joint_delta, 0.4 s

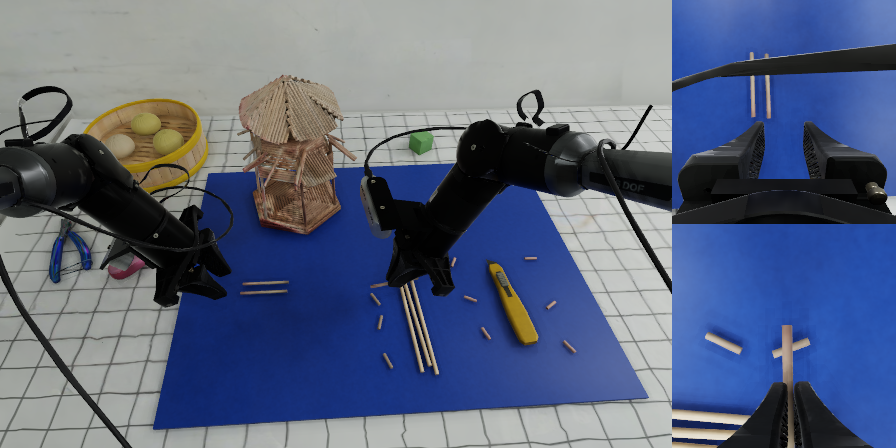R joints 24 120 -88 27 59 -86, 349 -33 55, -9 39 -92, 98 17 -3, 3. L joints 1 109 -71 -32 62 -70, 347 213 63, -3 -47 -88, -100 2 2, 30. Camera 27 60 535, 66 -2 -75, -3 -100 0

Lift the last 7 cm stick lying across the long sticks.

R518484520499476547497 L470494500499496479494
